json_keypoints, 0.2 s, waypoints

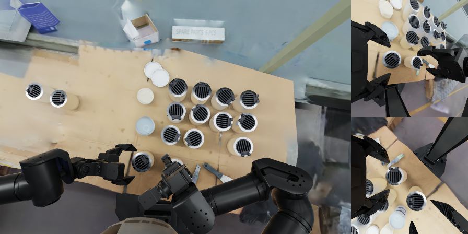R 223 -97 141, -1 0 -100, 79 62 0, 92. L 242 59 145, -2 -58 -81, -100 3 1, 92. Camera 341 -89 980, 11 0 -99, 4 -100 0
{"right": {"points": [223.8, -97.2, 261.0, 179.1, -131.5, 141.2, 267.0, -62.4, 140.8]}, "left": {"points": [244.8, 129.0, 242.5, 185.7, 60.9, 145.4, 298.0, 57.2, 144.7]}}

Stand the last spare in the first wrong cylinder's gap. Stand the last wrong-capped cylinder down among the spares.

{"right": {"points": [223.0, -97.0, 261.0, 178.5, -131.2, 141.0, 266.7, -61.7, 141.0]}, "left": {"points": [244.7, 129.0, 242.6, 185.6, 60.8, 145.5, 297.9, 57.2, 144.7]}}
